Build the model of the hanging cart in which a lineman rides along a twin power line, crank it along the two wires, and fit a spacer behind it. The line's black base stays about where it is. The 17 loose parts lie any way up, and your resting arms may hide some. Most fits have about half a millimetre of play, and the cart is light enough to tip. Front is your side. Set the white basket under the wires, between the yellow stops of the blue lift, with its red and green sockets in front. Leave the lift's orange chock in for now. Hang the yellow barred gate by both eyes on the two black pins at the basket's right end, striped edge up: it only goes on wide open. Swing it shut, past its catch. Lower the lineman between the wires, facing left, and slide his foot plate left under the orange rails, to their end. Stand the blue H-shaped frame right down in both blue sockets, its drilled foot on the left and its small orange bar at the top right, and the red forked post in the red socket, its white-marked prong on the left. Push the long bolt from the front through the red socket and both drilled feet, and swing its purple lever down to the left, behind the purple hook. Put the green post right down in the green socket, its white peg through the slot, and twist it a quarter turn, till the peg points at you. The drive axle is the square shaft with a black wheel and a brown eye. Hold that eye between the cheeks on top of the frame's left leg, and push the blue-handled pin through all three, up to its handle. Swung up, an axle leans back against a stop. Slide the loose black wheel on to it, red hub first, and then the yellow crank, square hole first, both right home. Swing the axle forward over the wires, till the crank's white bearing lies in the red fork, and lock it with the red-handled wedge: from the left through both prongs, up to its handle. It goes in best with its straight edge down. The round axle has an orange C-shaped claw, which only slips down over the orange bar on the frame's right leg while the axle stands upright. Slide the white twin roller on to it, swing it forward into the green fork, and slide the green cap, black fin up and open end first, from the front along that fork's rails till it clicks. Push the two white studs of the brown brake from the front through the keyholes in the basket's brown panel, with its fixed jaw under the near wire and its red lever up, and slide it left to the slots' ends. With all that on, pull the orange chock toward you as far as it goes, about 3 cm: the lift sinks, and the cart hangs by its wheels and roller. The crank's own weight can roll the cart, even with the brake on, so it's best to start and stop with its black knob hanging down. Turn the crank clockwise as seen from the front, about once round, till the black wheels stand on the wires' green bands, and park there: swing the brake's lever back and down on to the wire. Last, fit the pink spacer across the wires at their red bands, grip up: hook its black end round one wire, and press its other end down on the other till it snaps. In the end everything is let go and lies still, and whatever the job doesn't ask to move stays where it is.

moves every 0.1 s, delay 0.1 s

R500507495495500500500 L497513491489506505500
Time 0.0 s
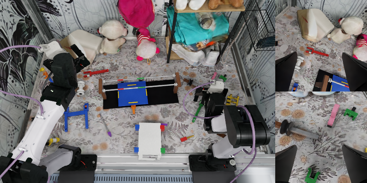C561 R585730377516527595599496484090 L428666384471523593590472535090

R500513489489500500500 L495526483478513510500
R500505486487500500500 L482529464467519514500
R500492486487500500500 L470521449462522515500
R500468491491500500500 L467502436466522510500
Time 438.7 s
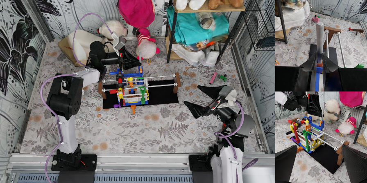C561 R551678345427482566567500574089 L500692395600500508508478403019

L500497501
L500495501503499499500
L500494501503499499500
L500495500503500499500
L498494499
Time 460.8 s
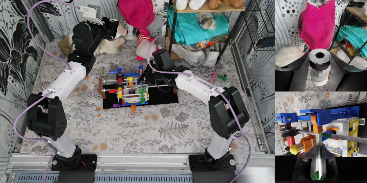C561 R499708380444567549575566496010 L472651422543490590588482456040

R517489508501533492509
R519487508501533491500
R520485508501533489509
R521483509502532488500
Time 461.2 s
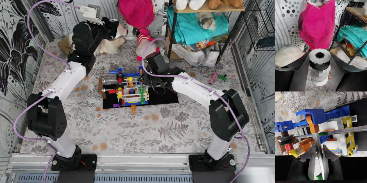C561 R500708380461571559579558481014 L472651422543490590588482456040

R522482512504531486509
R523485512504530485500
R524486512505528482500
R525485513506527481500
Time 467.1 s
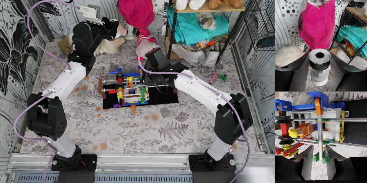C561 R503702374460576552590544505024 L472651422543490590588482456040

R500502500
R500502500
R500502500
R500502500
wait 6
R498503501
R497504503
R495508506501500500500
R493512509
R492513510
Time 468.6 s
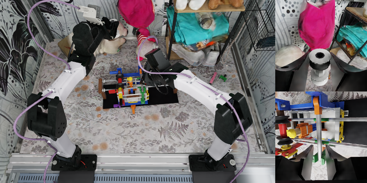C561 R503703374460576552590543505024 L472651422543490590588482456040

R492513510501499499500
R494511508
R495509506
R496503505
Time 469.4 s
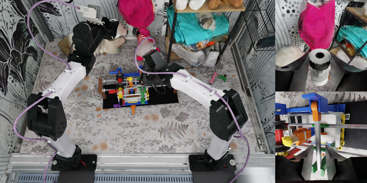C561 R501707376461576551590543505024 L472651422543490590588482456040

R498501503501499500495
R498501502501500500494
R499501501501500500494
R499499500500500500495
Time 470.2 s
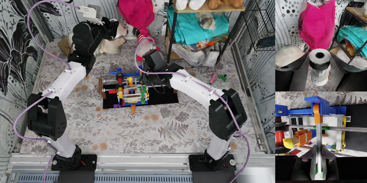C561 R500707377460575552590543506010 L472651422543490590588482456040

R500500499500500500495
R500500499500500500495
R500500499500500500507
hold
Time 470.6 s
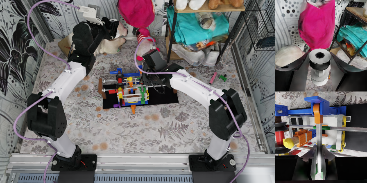C561 R500707377460575552590543506009 L472651422543490590588482456040

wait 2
R501498500500502501500
R500496501501504502500
R501492501501508504500
R501489502502511506500
R504486503502515507500
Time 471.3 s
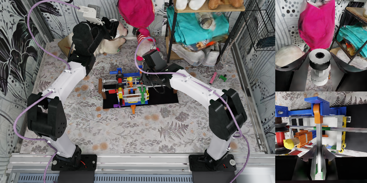C561 R500707378460575553590544505009 L472651422543490590588482456040

R506483504503518508500
R507480505504520508500
R508477507504522508500
R508475509505524507500
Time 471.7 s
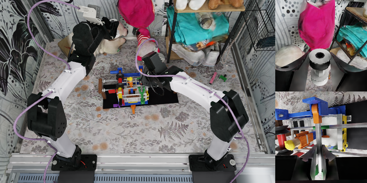C561 R500707377464574557589546496010 L472651422543490590588482456040

R508472510506525507500
R509469511506526507507
R510467512506527506500
R508465512506526506500
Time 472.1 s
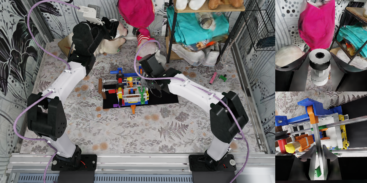C561 R501707377472573562587546485012 L472651422543490590588482456040

R506462513506524506507
R503463514507520506500
R501466514506516506500
R501474512505512505500
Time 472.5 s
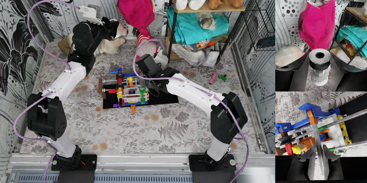C561 R501702378480572567584548474013 L472651422543490590588482456040

R502480511505510504500
R503484510504508503500
R503485509504507503500
R503485509504507503500
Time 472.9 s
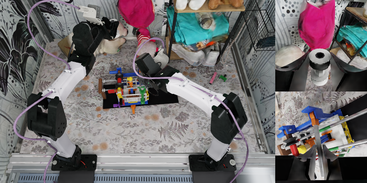C561 R500700378482571568582549471012 L472651422543490590588482456040

R503485509504507503500
R502485509504506502500
R502487509504505502500
R501492506503503501500
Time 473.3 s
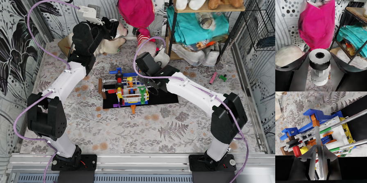C561 R501698380484569570580551468011 L472651422543490590588482456040

R500500500500500501507
R499503497
R498504497498497500500
R498504497498497500500
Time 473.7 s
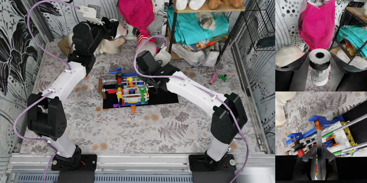C561 R501696382486567573578553467010 L472651422543490590588482456040

R498504497498497500500
R498504497498497500500
R498503497499497500500
R498503497
R498503497
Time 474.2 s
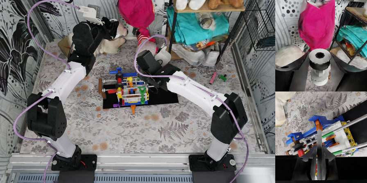C561 R501696382485567572578553467010 L472651422543490590588482456040

R498503497
R498503497499500502500
R497503498500502504500
R496503498500504506500
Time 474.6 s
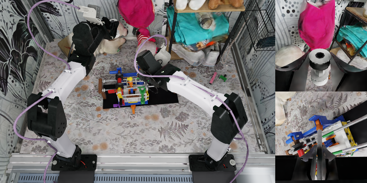C561 R501696381484567573578553468010 L472651422543490590588482456040

R494503498501506509500
R495504498501508509514
R497506498501510509500
R501504500503513503500
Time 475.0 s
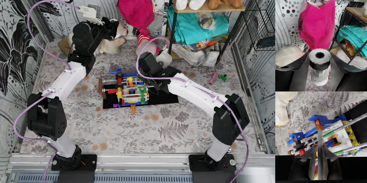C561 R501697381483566573574557465017 L472651422543490590588482456040

R507498502505516498494
R510494504507518492495
R512494504507519489494
R507493505506517488495
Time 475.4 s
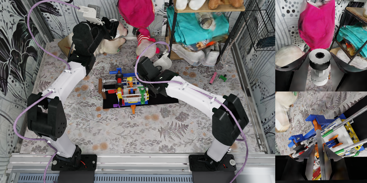C561 R500698380490564576571559460018 L472651422543490590588482456040

R503493506506516489495
R498492506505512493500
R493492505505509497500
R496496505504507499500
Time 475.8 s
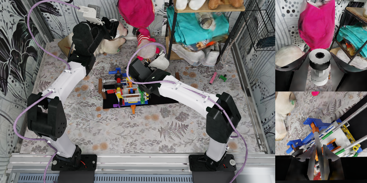C561 R500697381503561579572553456014 L472651422543490590588482456040

R498497505503506499500
R498498505503505500500
R498498505503505500500
R498498505503505500500
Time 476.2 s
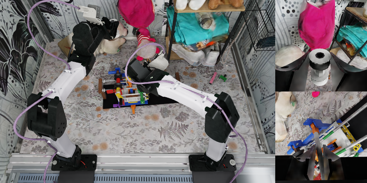C561 R500696381504561579572553455014 L472651422543490590588482456040

R498498505503505500500
R498499505502504500500
R499500504502503500500
R500501503
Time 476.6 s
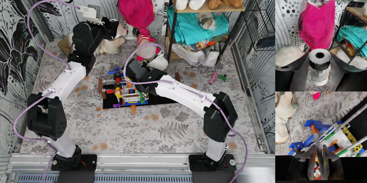C561 R499695381507559580570554454014 L472651422543490590588482456040

R500502501
R500502500
hold
R500502500
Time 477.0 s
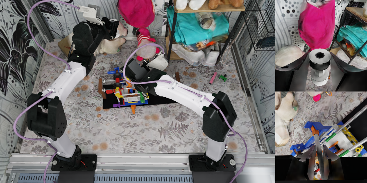C561 R499695382508558581569555453014 L472651422543490590588482456040

R500502499
R500502499
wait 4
R499502500498498501500
R497502500498497503500
R494502500497495507500
R490503498495492511500
R491503496495491513500
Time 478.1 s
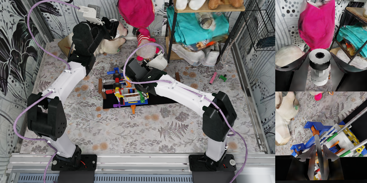C561 R499695383506558581569556455014 L472651422543490590588482456040

R492503495494490514500
R491502493494490514500
R490502491494489513500
R490501490494489513500
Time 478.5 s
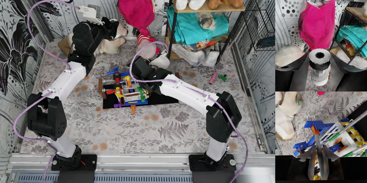C561 R498696384496561579565562456014 L472651422543490590588482456040

R491500490494489513500
R491499489494489513500
R492498489494489513500
R493496488495489513500
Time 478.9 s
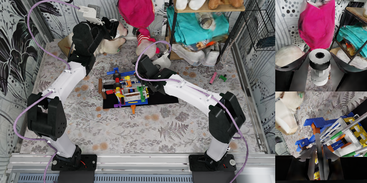C561 R497698384484563576561567457014 L472651422543490590588482456040

R494495488495489514500
R496493488496489513500
R497491488496489513500
R499490489496490513504
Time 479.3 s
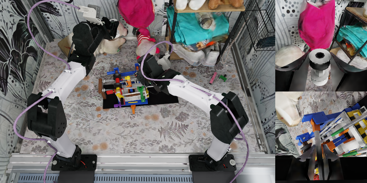C561 R495700383471564571556571459014 L472651422543490590588482456040

R500489490497491513500
R501487490498491513500
R501482492499492514500
R501478494500492515500
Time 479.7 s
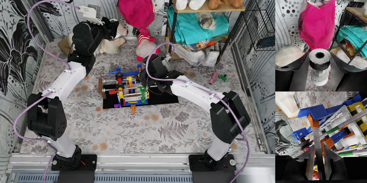C561 R495703381460566564553574458017 L472651422543490590588482456040

R502476495500493515500
R502477494500493515500
R502478493500493515500
R503480493500493515500
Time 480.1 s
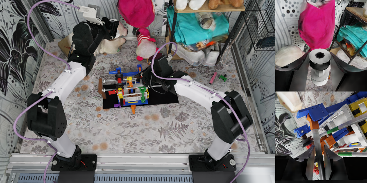C561 R495703381449563559547578459017 L472651422543490590588482456040

R503480494500494514500
R505480496500496513500
R506481498500497511500
R506482498500499509500
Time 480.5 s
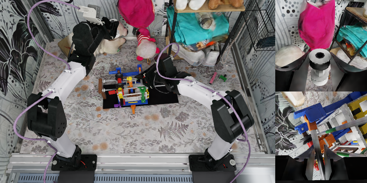C561 R496704381441559555542581459017 L472651422543490590588482456040

R505484498500499506500
R504485496501500505500
R504485496501500504500
R504486496501500503500
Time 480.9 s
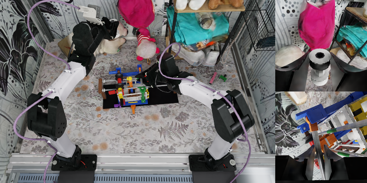C561 R496703381438557554539582458017 L472651422543490590588482456040

R504485496501500503500
R504485497501500503500
R504486497501501503500
R503488497
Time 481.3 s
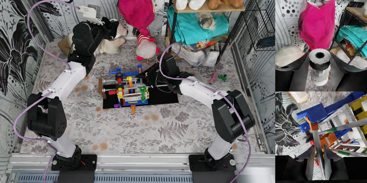C561 R497702381437556554538583459017 L472651422543490590588482456040

R502494498
hold
R500505500
R500505500
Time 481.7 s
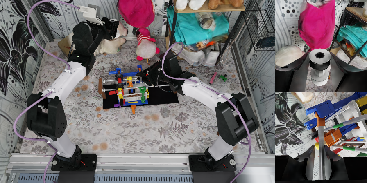C561 R497698381436553555536584460017 L472651422543490590588482456040

R500505500
R500505500
R500505500
R500505500
R500505500
R500504500
R500504500
R500504500
R500504500
R499501501499500499506
R498499502499500499506
R498494504499500499510
R497488506500500499506
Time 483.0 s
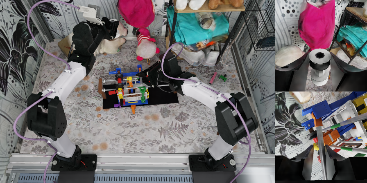C561 R498700380437555554537583458023 L472651422543490590588482456040

R496481509501502500511
R494474512503504501508
R494472513504506501513
R494472513503507501508
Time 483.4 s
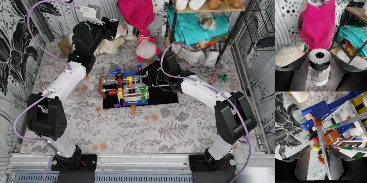C561 R497699381438557553537582456036 L472651422543490590588482456040

R495472514503508501513
R494472514503508501508
R493472514503508501513
R493473514503508501508
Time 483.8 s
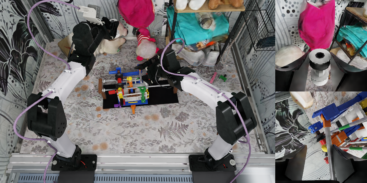C561 R497694384441557558534582454051 L472651422543490590588482456040

R494474515503508501513
R494474515503508501508
R494474516503508501513
R494474517503508501508
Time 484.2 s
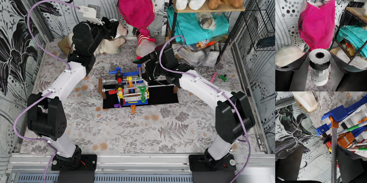C561 R496691387445557561531582451066 L472651422543490590588482456040

R495474517504509501513
R495475517504509500508
R496475517504509500513
R496475518503508500508
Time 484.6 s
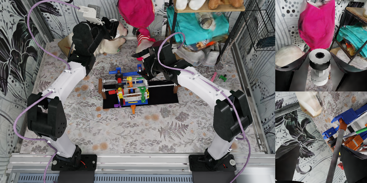C561 R495687391449557565528582450081 L472651422543490590588482456040

R496477518503508501508
R497479518503508501500
R497482516503507501500
R497484514503507500500
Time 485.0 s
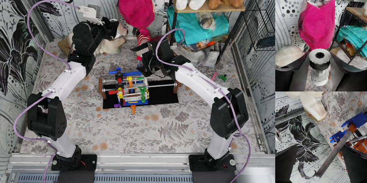C561 R495684395453557568525582449089 L472651422543490590588482456040

R497484512503505500500
R498485511503503500500
R498485510504502501500
R498486509504502501500
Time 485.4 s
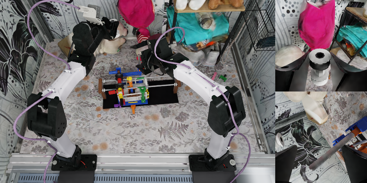C561 R494683398456557569523582448089 L472651422543490590588482456040

R497486506504501501500
R497484506504501501500
R497483506504501501500
R497483506504501501500
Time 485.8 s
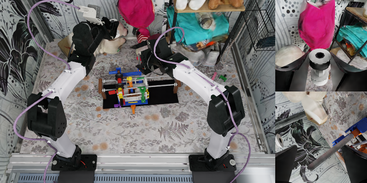C561 R494684398456557569523582447089 L472651422543490590588482456040

R497483505504501501500
R498486504503501501500
R499492502
R500498501
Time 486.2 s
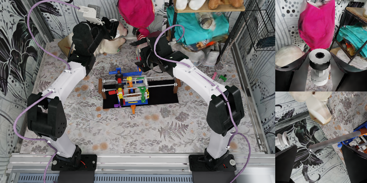C561 R493680400455554571522584450089 L472651422543490590588482456040

hold
hold
hold
hold
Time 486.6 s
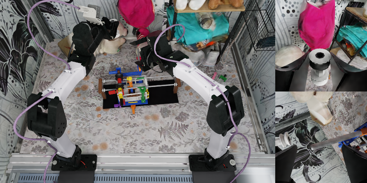C561 R494680400456554571522584450089 L472651422543490590588482456040

hold
R500500498
R501499496
R504496491
R507493486
R509484480505498499500
R511475474509495498500
R513468475521488495500
R513463481532482493500
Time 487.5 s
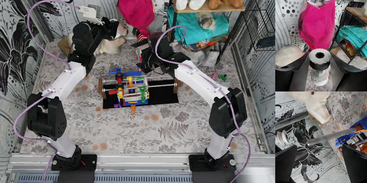C561 R496678396456553572525585453089 L472651422543490590588482456040

R514471485537480490500 L504500498
R513478489538479489500 L509500497500502500490
R516482491539481487500 L513500495
R517480490540482487500 L515499494500503500490
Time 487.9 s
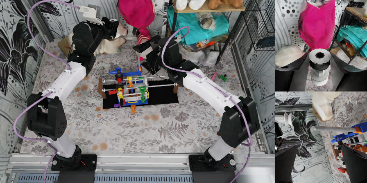C561 R500675392449540576538590479089 L472651422543490590588482456040

R517478487541483486500 L521499491500505500490
R518475485543484486500 L522498490500505500490
R519475483543486485500 L522498490500505500490
R520477482543487485500 L523498489500505499490
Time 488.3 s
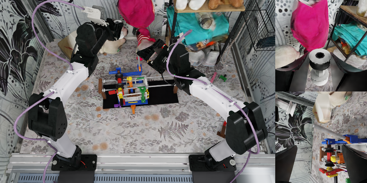C561 R505676390443524578552585512089 L478652420547490588586482452040

R520478481543489484494 L523497488500506499490
R520479480544490484494 L523496488500506499490
R521481478544492484491 L522496487501506499490
R521481477544493484495 L523496487501506499490
